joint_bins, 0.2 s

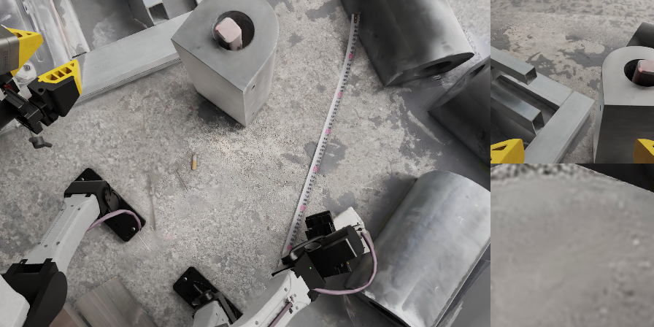R joints -16 86 38 -12 6 11, 310 -280 36, 44 -23 -87, -48 -88 -1, 84. L joints 44 54 99 -71 34 15, 201 241 465, 92 13 -36, 14 -99 0, 57. Camera 230 -69 915, 8 7 -99, 68 -74 0

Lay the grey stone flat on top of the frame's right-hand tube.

140 116 133 108 130 131 116 128 128 128 128 128 128 155
